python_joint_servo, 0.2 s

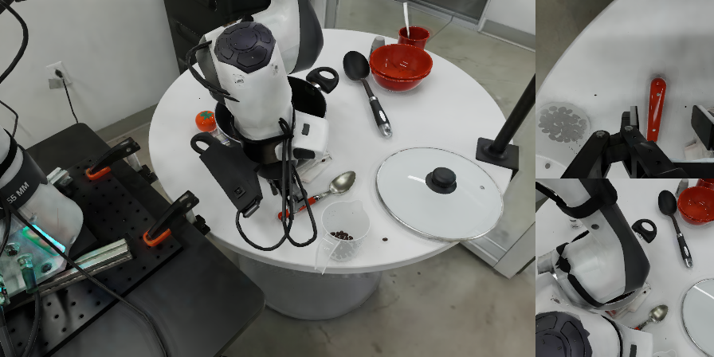R joints 9 36 -24 -140 105 166 -101, 357 -196 55, 15 -3 -99, 23 97 0, 49. Camera 54 -478 589, 45 48 -75, 70 -71 -4
arm.servo_j([0.154, 0.628, -0.427, -2.451, 1.837, 2.898, -1.760])
arm.gripper.move(0.049)

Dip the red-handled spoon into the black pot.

arm.servo_j([0.173, 0.618, -0.438, -2.465, 1.856, 2.904, -1.770])
